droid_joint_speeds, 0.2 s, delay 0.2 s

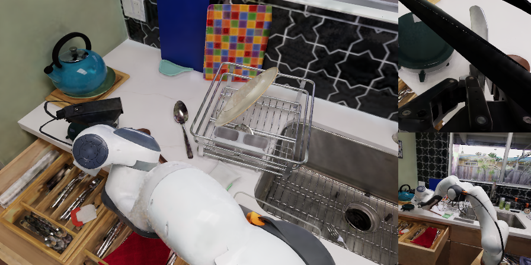R joints 5 37 -5 -83 -47 161 -118, 872 9 334, 70 -26 -66, -33 -94 2, 17. Camera 226 111 1002, 56 -36 -74, -55 -84 -1

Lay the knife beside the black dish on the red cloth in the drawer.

[0.20, -0.25, -0.15, -0.35, -0.26, -0.01, 0.36, 1.00]
